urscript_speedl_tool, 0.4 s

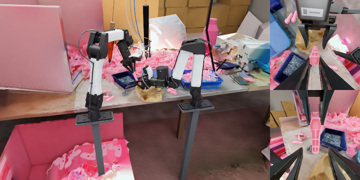R 22 609 1175, -87 17 47, 47 -3 88, 64. L -13 545 1196, 39 91 -17, -40 0 -92, 25. Camera 727, 0 50 87, 100 0 0

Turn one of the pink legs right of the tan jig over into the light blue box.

speedl(in_tool([-0.001, 0.000, 0.000, 0.00, -0.01, 0.00]), a=5) # right
rq_move(88) # right
speedl(in_tool([-0.001, 0.002, -0.002, -0.01, -0.07, -1.58]), a=5) # left
rq_move(255) # left
